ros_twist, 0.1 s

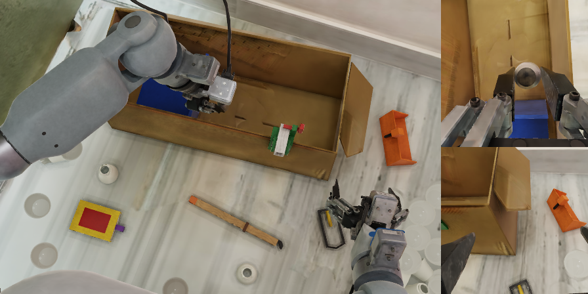R 414 -206 236, 80 13 -58, 14 -99 -2, 101. L 497 101 222, 16 -39 -91, -98 2 -18, 25. Camera 110 -14 1211, 29 9 -95, 30 -95 0

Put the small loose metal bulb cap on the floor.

right_twist: {linear: {x: 0.000, y: 0.000, z: 0.000}, angular: {x: 0.00, y: 0.00, z: 0.00}}
right_gripper: {position: 0.101}
left_twist: {linear: {x: -0.244, y: -0.117, z: 0.044}, angular: {x: 0.07, y: 0.03, z: -0.20}}
left_gripper: {position: 0.010}
